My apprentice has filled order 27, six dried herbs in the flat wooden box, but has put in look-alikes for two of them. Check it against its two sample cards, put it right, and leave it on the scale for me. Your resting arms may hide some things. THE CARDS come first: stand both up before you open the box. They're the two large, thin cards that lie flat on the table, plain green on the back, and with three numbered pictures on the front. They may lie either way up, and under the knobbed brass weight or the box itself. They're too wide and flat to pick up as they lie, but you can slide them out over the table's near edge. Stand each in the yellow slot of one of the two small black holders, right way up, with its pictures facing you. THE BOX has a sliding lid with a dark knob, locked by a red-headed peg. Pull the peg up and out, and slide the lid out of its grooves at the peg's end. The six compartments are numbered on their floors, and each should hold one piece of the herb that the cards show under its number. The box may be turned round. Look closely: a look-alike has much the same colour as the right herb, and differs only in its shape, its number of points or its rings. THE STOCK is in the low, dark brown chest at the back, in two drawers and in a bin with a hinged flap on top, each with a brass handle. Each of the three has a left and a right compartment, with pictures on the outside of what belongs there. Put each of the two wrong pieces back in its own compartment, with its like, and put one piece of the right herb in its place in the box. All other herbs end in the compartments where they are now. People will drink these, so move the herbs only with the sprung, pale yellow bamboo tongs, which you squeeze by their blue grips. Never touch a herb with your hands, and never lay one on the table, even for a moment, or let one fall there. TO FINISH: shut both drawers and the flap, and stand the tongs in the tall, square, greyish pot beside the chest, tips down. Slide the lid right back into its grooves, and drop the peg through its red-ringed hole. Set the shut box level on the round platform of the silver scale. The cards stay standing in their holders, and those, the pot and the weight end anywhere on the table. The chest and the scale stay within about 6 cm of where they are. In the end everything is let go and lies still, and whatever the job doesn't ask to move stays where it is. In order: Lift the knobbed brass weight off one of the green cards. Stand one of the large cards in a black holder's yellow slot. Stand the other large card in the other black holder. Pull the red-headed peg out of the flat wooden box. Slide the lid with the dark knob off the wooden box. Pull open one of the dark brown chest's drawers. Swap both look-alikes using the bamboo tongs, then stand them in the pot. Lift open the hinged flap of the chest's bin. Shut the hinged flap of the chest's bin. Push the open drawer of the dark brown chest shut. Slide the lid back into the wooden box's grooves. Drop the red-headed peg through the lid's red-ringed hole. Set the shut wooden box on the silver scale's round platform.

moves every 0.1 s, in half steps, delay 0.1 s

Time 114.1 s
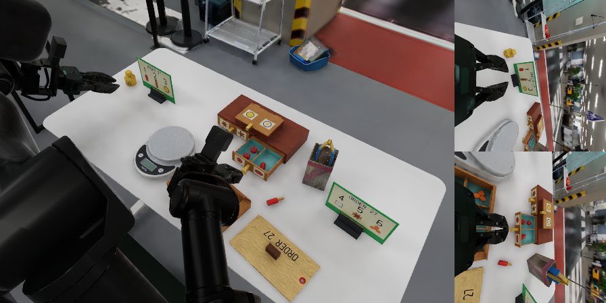C550 R509697390548567557577500436000e490640270 L409682473575548546553499415029e307622381

R501506496
hold
hold
hold
R506502507
R509510512
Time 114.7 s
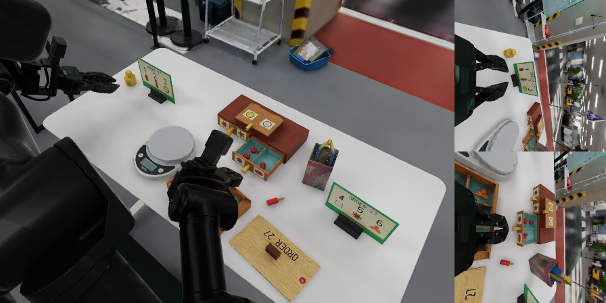C550 R509699389548567557577500436000e489641270 L409682473575548546553499415029e307622381

R520514522
R526516529
R529508532
R529502534
R533498541
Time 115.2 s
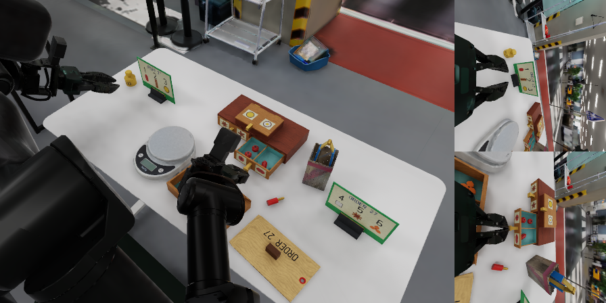C550 R515702396548567556577500436000e490642276 L409682473575548546553499415029e307622381

R538498546
R541496548
R541496548
R535496543
R531496535
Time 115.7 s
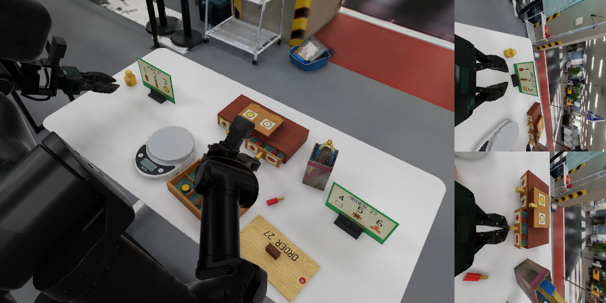C550 R524702407548567557577500436000e492642286 L409682473575548546553499415029e307622381

R520496524
R514496515e496502517
R501494504
R497486495
R493484489
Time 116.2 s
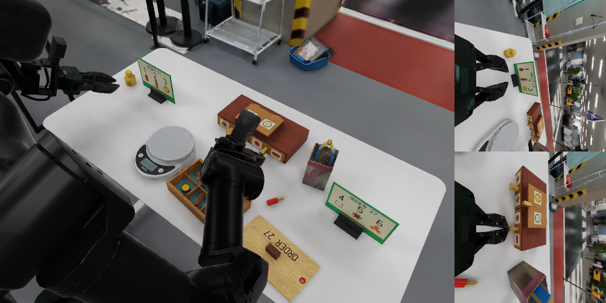C550 R526701410548567557577500436000e492642290 L409682473575548546553499415030e307622381

R490490484
R491494490
R495498497
hold
hold
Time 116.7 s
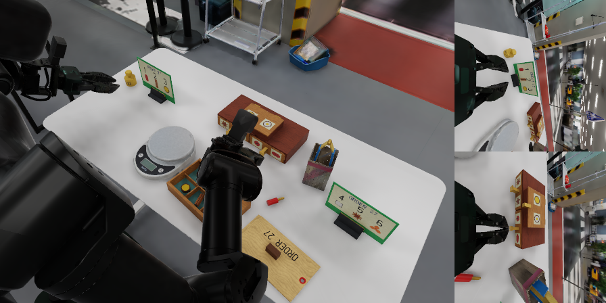C550 R525699408548567557577499436000e492642287 L409682473575548546553499415030e307622381

hold
R498494490499504504514
R496486484500506506507
R490458461500508510522
R485436438500512516518
R488418417502516518536
R490414402503516520528
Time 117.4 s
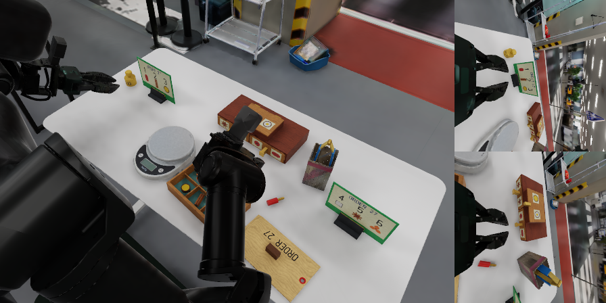C550 R522690397545573552571507429022e492640279 L409682473575548546553499415030e307622381

R503430386503512512529
R519444378504508501517
R527470368503502495511
R533484366504498491505
R531508360501498487500e454408357
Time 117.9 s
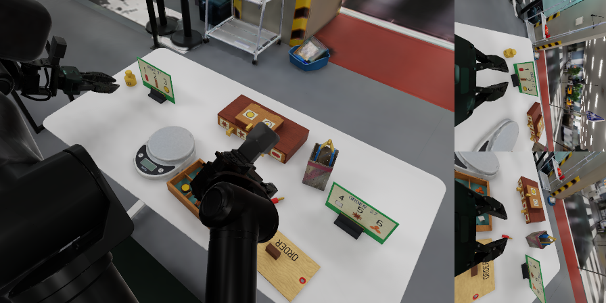C550 R526675365545572553566514426056e489627248 L409682473575548546553499415030e307622381

R525526358499496486500e427414372
R500558368495498489500
R487576380491500488500
R468588403490498492500
R468588419490500494500
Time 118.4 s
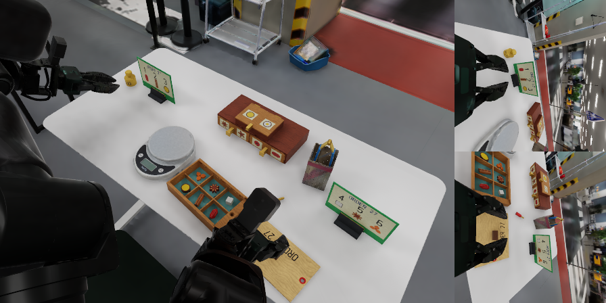C550 R527687336553566553569503428056e475613225 L409682473575548546553499415030e307622381

R472564447493500498500
R478540470
R493514489
R495508495
hold
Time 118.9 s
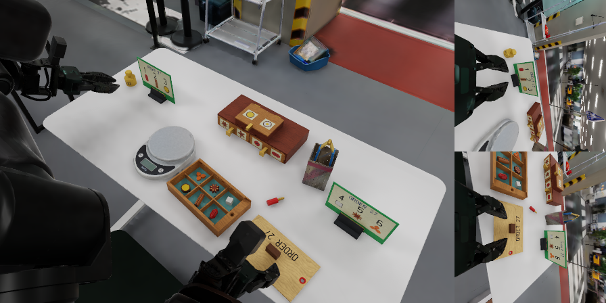C550 R523696329553567551569500428056e468611222 L409682473575548546553499415030e307622381

hold
R505508505
R511514510
R524528523
R533542533
R530534528
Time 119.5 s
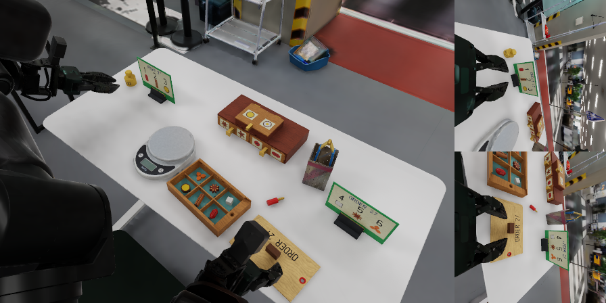C550 R526701331553568551569500428056e470615225 L409682473575548546553499415030e307622381

R519520520
R509510510500500498460
R503504505500500498460
R500502502500500500460
R500500500500500500465
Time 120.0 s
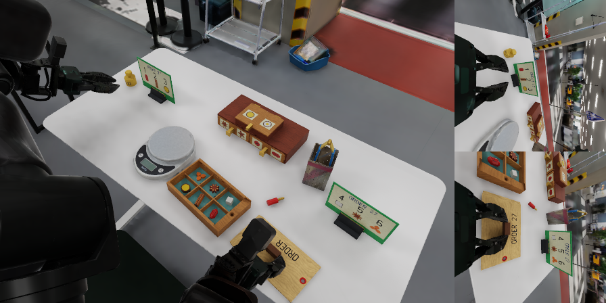C550 R530705334554567551569500428036e472620229 L409682473575548546553499415030e307622381

R500500500500500500465
R500500500500500500465
R500492500
R500484500
R497460503
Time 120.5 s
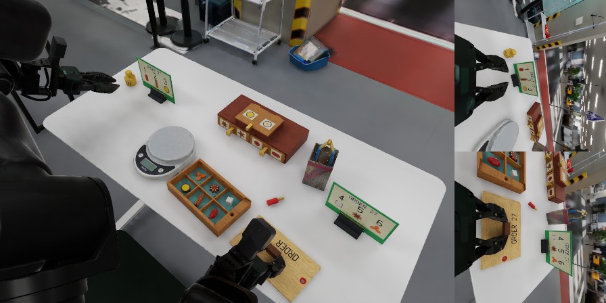C550 R530704334554567551569500428036e472619228 L409682473575548546553499415030e307622381

R495440505
R489452513502498500490
R483476516
R483500513
R487510514
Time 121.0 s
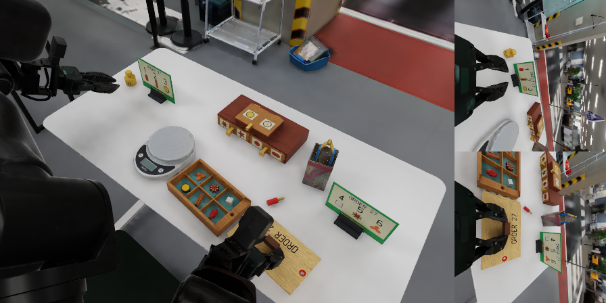C550 R527696337553567551569500428036e473617227 L409682473575548546553499415030e307622381

R496508507
hold
hold
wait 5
R493500504500498500507
R485502508
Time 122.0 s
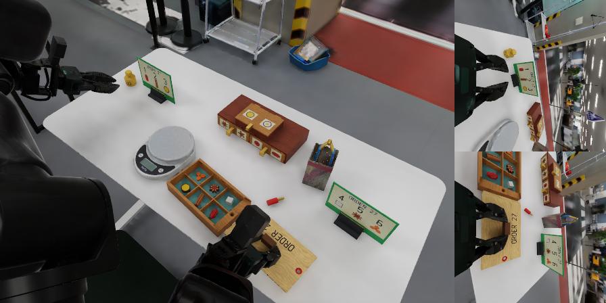C550 R526697337553567551570500428036e473618228 L409682473575548546553499415030e307622381

R481502513
R480504517
R482506519
R483508516
R480506519
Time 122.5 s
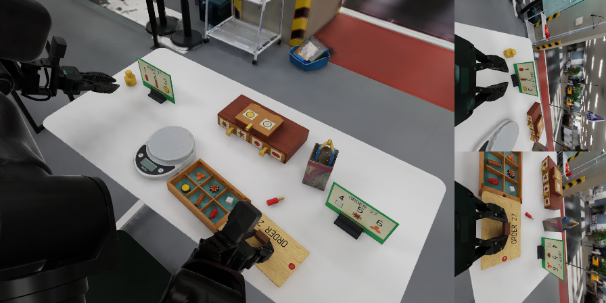C550 R523698341553567552570500428036e472621229 L409682473575548546553499415030e307622381

R476504520
R474504521
R476502520
R484502512
R491502504
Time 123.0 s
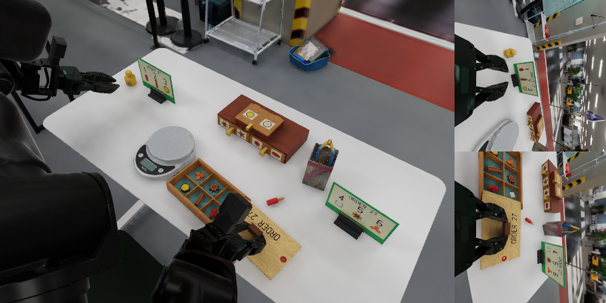C550 R518698346553567552570500428036e471625232 L409682473575548546553499415030e307622381

hold
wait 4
R491502506
R487502514
R471502532
R458502546
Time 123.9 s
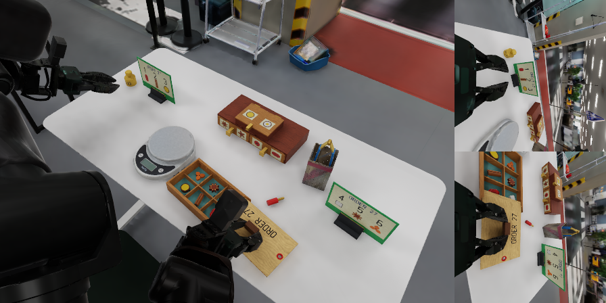C550 R516698348554567551569499428036e470628235 L409682473575548546553499415030e307622381

R444502557500496502500
R441500560
R440500558500498502514
R440500558500498502506
R444500557500498502507
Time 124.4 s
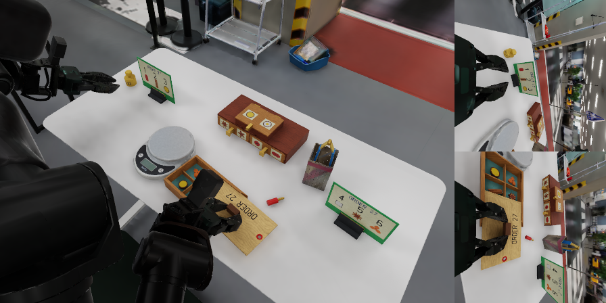C550 R502698362553567552570499429043e466638245 L409682473575548546553499415030e307622381

R447498559
R446498557
R446500557
R459500543
R471500532e478516528
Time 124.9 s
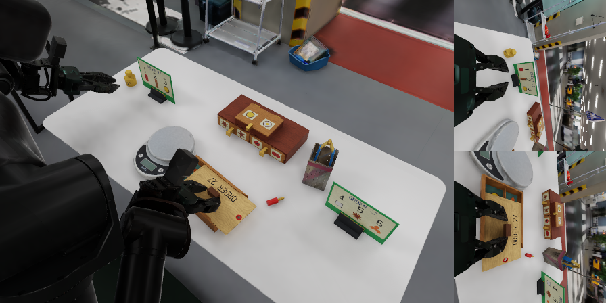C550 R489698375552568552571500430045e460646256 L409682473575548546553499415030e307622381

R482500521e484510518
R485500516
R494500508
hold
hold
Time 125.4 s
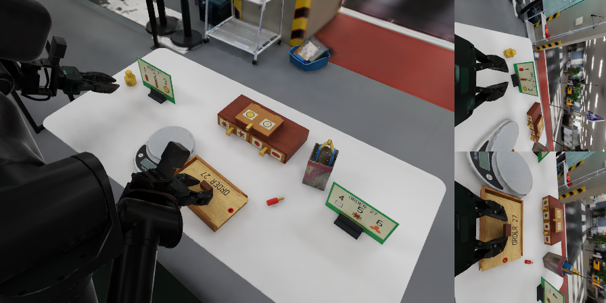C550 R486698378552568552571500430045e457648261 L409682473575548546553499415030e307622381

hold
R500502506
R495502512
R491500515
R491500515
R496500509
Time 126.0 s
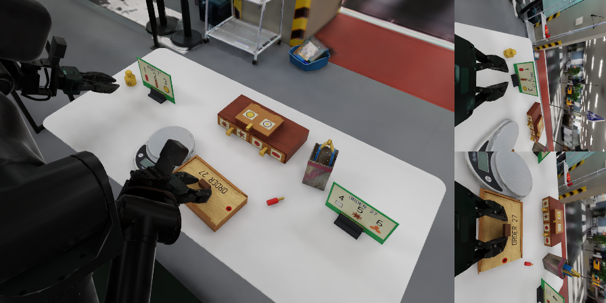C550 R485698381552568552571500429045e456649262 L409682473575548546553499415030e307622381

R497500505
hold
hold
R503494495500502500508
R505488488500502500508
R496468483502500500507
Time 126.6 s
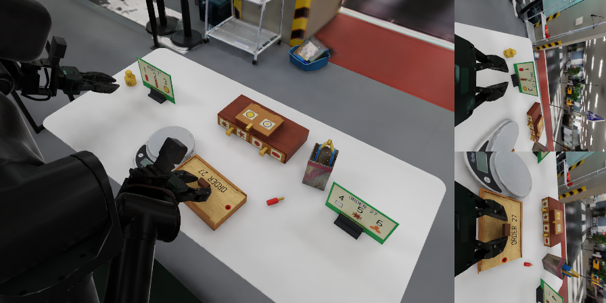C550 R485697381553567552570499429050e457648262 L409682473575548546553499415030e307622381

R486452477
R488462484504482501500
R500478494510468500500e573466445
R520488491515448494495
R523492492519430493495
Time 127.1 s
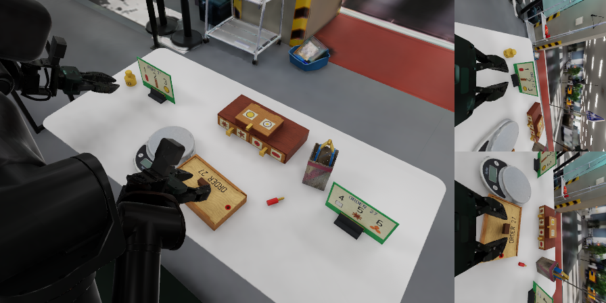C550 R482689379538562569586505449053e469640252 L409682473575548546553499415030e307622381

R535494485518422489492
R540496486519420487494
R549500482515422476493
R550504479512424466495
R554500485510430456500
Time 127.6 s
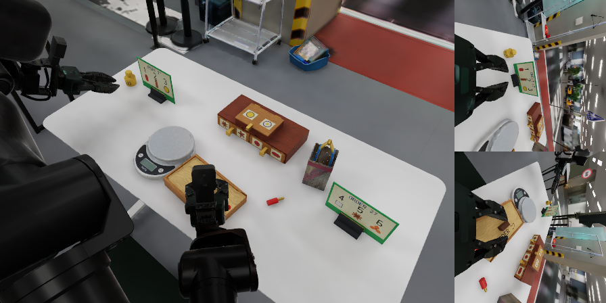C550 R488687376484546587597492522043e496618243 L409682473575548546553499415030e307622381

R556504484508434449500
R552502487508438442500
R558504486509444436500
R556502486506450433500
R556502486504452431500
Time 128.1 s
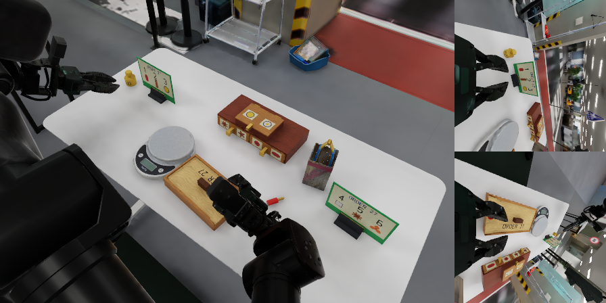C550 R501689371466557575553446565042e506613249 L409682473575548546553499415030e307622381

R555500488495452431500
R559504489488454429500
R560500500476460430500
R558504502466468430500e513514536
R557502515457478434500e507542560
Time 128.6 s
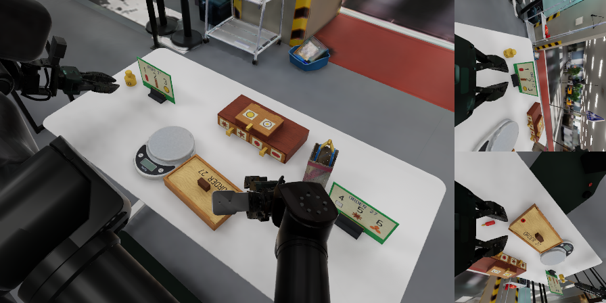C550 R515692367483584552490446583042e511611256 L409682473575548546553499415030e307622381

R556506519450490438500
R542500527456494449500
R532502521463494458500
R524504513477496473500
R511504510488498486500
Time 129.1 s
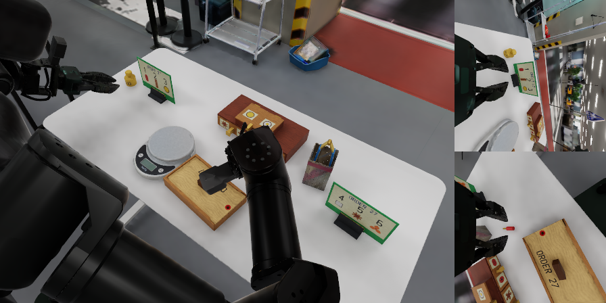C550 R528695369526596514466496594042e511622275 L409682473575548546553499415030e307622381

R509502502494500493500
hold
hold
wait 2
R504510501
R509520502
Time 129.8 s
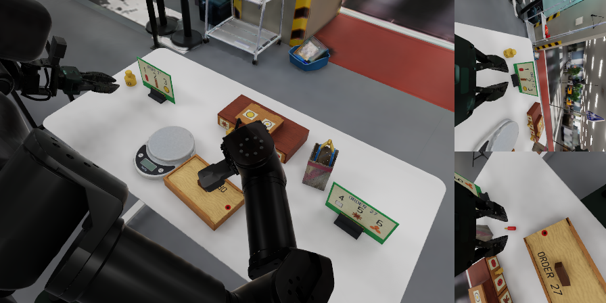C550 R530696370529595511466499594042e511623279 L409682473575548546553499415030e307622381

R513538503
R518550506500498500500
R513544503
R509532502
R505516503500498500460
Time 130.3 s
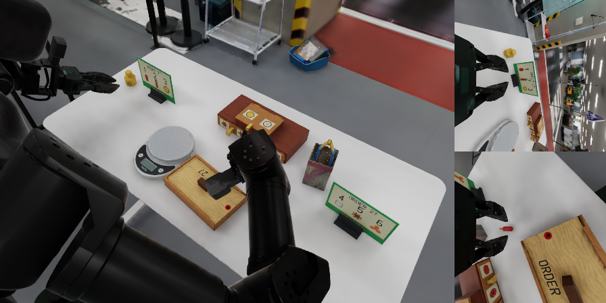C550 R533705371529595511465499594042e510625281 L409682473575548546553499415030e307622381

R500506502498498500460
R500500502500500500468
R500500500500500500486
R500502498500500500486
R500500498500500500486
R500490498
R500480498
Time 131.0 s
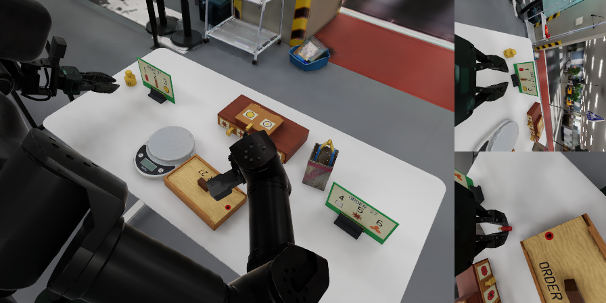C550 R533706371530595511464500593014e510625281 L409682473575548546553499415030e307622381

R496466501503504505490
R494454501506508509490
R487462499519524518490
R474476494528536528490
R466486486534546537490
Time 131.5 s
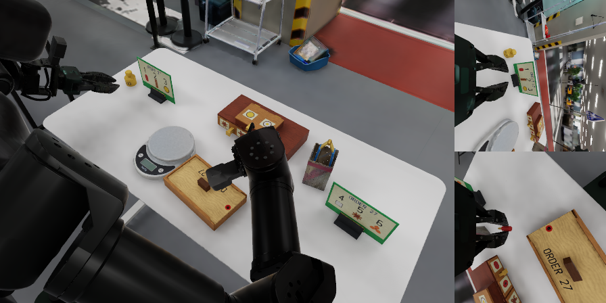C550 R530698371520596519480485597014e509623273 L409682473575548546553499415030e307622381

R460484487542554543490
R458486481542556545490
R458486480540556546490
R459486477540556546490
R459486477540556546490
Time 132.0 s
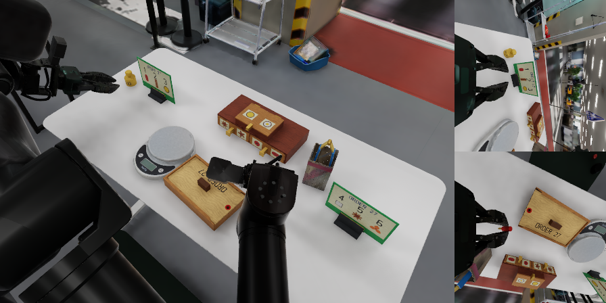C550 R520693369499585552540452578014e498624253 L409682473575548546553499415030e307622381

R461488475540556546490
R459488477540556546490e378536433
R461488477541558548490e359542446
R462486479543558547490
R464486478541558548490
